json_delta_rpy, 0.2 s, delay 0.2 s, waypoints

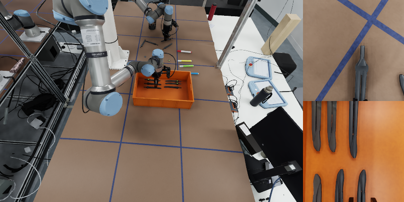R 408 -321 45, 0 0 -100, 1 -100 0, 30. L 483 333 23, 0 0 -100, 52 -86 0, 12. Camera 394 -1140 1009, -1 56 -83, 100 6 3

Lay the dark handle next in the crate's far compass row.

{"right": {"position": {"x": -0.6, "y": 10.0, "z": 140.0}, "rotation": {"roll": 1.1, "pitch": 0.3, "yaw": 0.2}, "grip": 0.34}, "left": {"position": {"x": -25.7, "y": -71.7, "z": 100.0}, "rotation": {"roll": -19.7, "pitch": -2.0, "yaw": -6.7}, "grip": 0.01}}
